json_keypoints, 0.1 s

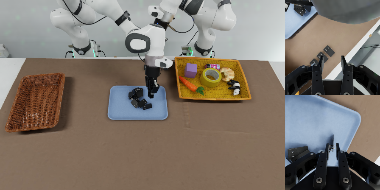R 463 27 73, 44 -4 -90, 86 31 41, 19. L 194 34 176, 10 -33 -94, -71 -68 16, 41. Camera 1033 -45 868, -58 3 -81, 2 100 2
{"right": {"points": [409.4, 32.1, 180.3, 446.0, 21.2, 64.9, 479.3, 33.0, 80.9]}, "left": {"points": [181.3, 73.3, 288.8, 171.7, 13.0, 181.0, 215.4, 54.8, 171.2]}}

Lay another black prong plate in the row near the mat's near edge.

{"right": {"points": [419.6, 33.8, 161.1, 455.2, 23.1, 45.4, 488.4, 34.7, 61.0]}, "left": {"points": [180.7, 73.2, 288.9, 171.6, 13.2, 181.1, 214.9, 54.6, 171.4]}}
